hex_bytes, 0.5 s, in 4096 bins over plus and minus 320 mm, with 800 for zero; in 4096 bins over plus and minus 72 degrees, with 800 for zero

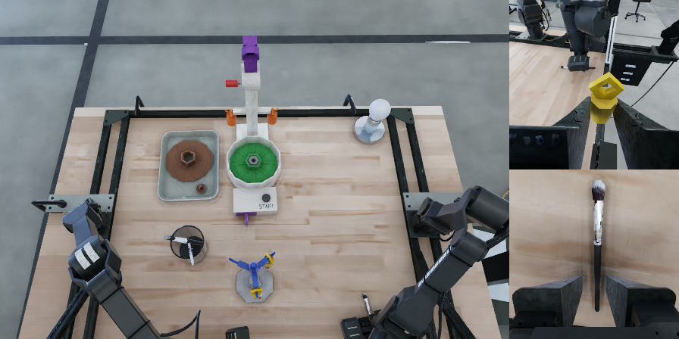R 294 1008 16, 3 99 -13, 99 0 17, 24. L 33 832 -66, 87 47 12, 13 0 -99, 21. Camera 1020, -1 91 42, 100 1 0

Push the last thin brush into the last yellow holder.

802800800800800800FFF800800800800800800FFF
